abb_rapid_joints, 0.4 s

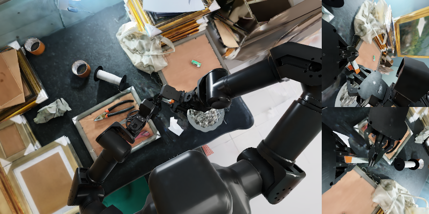R joints -132 -41 154 -140 -120 13 -26, 335 -118 106, 31 30 -90, 71 -71 0, 21. L joints -21 34 -45 -133 49 52 8, 381 -77 137, 46 -78 -42, -86 -50 0, 0. Camera 225 -3 967, 13 -7 -99, -43 -90 0
T_ROB_R: MoveAbsJ [-131.8,-41.3,153.6,-139.9,-120.2,13.0,-25.9], vmax, fine, tool0;
T_ROB_R: g_MoveTo 20.9;
T_ROB_L: MoveAbsJ [-21.3,34.3,-44.7,-133.3,48.7,52.4,7.9], vmax, fine, tool0;
T_ROB_L: g_MoveTo 0.0;

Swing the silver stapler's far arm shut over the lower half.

T_ROB_R: g_MoveTo 0.0;
T_ROB_L: MoveAbsJ [-20.1,33.6,-45.1,-133.5,47.6,52.5,8.0], vmax, fine, tool0;
